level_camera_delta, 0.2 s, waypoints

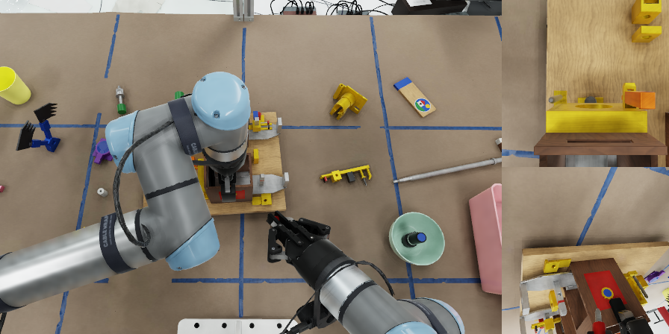R 52 610 118, -49 58 65, -87 -35 -35, 13. L -46 675 228, -4 100 0, -7 0 100, 77. Camera 796, 1 94 35, 100 -1 0

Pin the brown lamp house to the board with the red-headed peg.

R500500500500500500487 L500500500500500500510
